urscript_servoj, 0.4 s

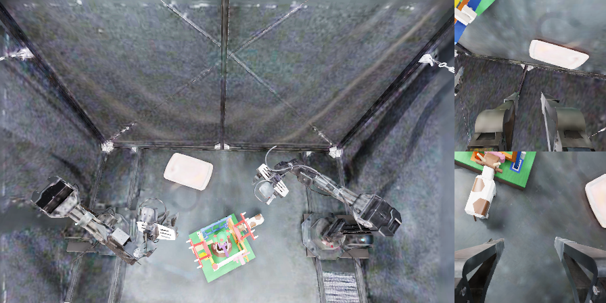R joints -42 -12 30 30 60 -103, 157 -161 171, -16 47 -87, 69 68 24, 59. L joints -32 -17 38 57 85 -131, 34 185 232, 75 -36 -55, 23 93 -28, 30. Camera -197 -1 1249, 44 -2 -90, 2 -100 3
servoj([-0.7291, -0.2151, 0.5161, 0.5243, 1.0523, -1.7954]) # right
rq_move(23) # right
servoj([-0.5612, -0.3013, 0.6561, 0.9896, 1.4905, -2.2889]) # left
rq_move(139) # left

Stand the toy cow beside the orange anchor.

halt
